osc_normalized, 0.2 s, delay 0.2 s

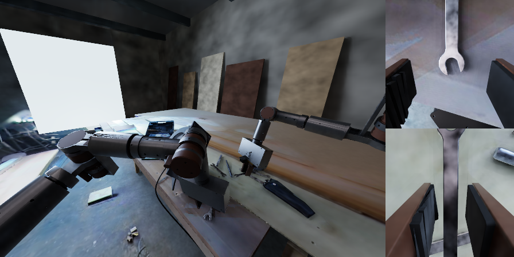R 662 -249 59, -6 25 -97, 97 26 1, 20. L 478 -45 52, 22 -14 -96, -54 -84 0, 51. Base. Camera 132 -2 437, 96 0 -29, 0 -100 -2

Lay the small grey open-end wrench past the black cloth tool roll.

[-0.093, -0.368, 0.151, -0.081, -0.060, -0.226, 1.00, 0.000, 0.000, 0.000, 0.000, 0.000, 0.000, -0.40, 0.000, 0.000, 0.003]
